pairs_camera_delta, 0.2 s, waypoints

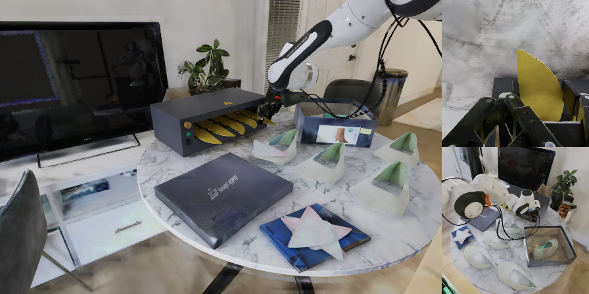R 197 -120 1073, -21 73 65, -77 29 -57, 51. Camera 445, -2 -89 -45

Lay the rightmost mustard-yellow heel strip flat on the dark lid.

position x=+2 y=+0 z=+0 rotation rx=+0.3 ry=+0.3 rz=-0.5 grip=-40
